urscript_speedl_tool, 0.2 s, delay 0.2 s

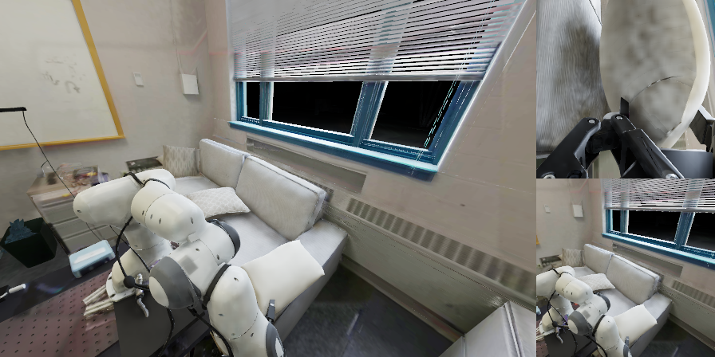R 46 831 419, 17 12 98, 21 -97 8, 56. Camera 996, 2 44 90, 100 -4 0

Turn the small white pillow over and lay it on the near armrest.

speedl(in_tool([0.001, -0.001, -0.001, 0.00, 0.00, 0.00]), a=5)
rq_move(207)
